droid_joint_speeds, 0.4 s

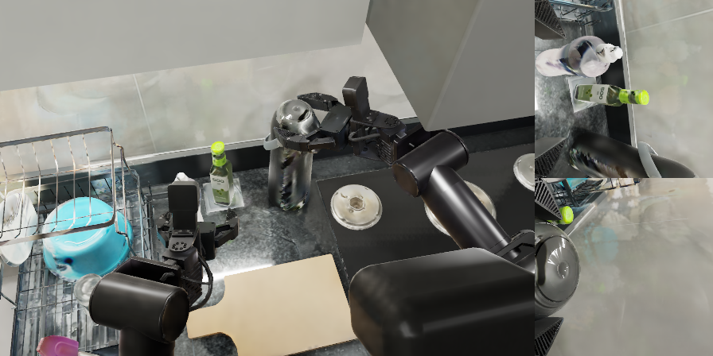R joints -42 -15 31 -79 -23 26 29, 664 39 286, 59 77 -25, 79 -61 0, 101. L joints 0 18 9 -141 46 79 22, 480 226 223, 80 -11 -59, -13 -99 1, 103. Camera -40 163 1068, 57 -8 -82, -13 -99 0

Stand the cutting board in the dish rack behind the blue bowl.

[0.00, -0.01, 0.00, -0.01, -0.01, 0.00, 0.00, 0.00, 0.00, 0.00, 0.00, 0.00, 0.00, 0.00, 0.00, 0.00]
